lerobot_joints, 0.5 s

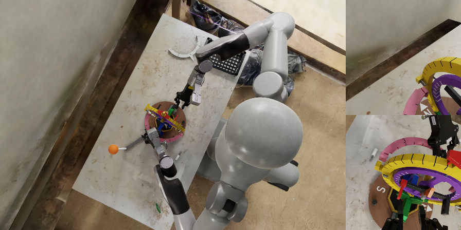R joints 57 73 -73 -124 30 11 42, 307 -73 276, 9 74 -66, 93 17 32, 23. L joints -4 49 31 -127 -45 45 11, 403 105 225, 66 -45 -60, -61 -78 -9, 20. Camera 256 127 1434, 6 -12 -99, -91 -42 0
{"right_j1.pos": 57.3, "right_j2.pos": 73.4, "right_j3.pos": -73.0, "right_j4.pos": -124.3, "right_j5.pos": 29.6, "right_j6.pos": 11.1, "right_j7.pos": 42.4, "right_grip.pos": 33, "left_j1.pos": -4.3, "left_j2.pos": 48.8, "left_j3.pos": 30.9, "left_j4.pos": -126.9, "left_j5.pos": -44.8, "left_j6.pos": 44.7, "left_j7.pos": 11.0, "left_grip.pos": 28}

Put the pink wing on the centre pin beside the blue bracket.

{"right_j1.pos": 57.3, "right_j2.pos": 73.4, "right_j3.pos": -73.0, "right_j4.pos": -124.3, "right_j5.pos": 29.6, "right_j6.pos": 11.1, "right_j7.pos": 42.4, "right_grip.pos": 33, "left_j1.pos": -4.9, "left_j2.pos": 47.0, "left_j3.pos": 32.5, "left_j4.pos": -126.5, "left_j5.pos": -43.9, "left_j6.pos": 45.5, "left_j7.pos": 12.2, "left_grip.pos": 0}
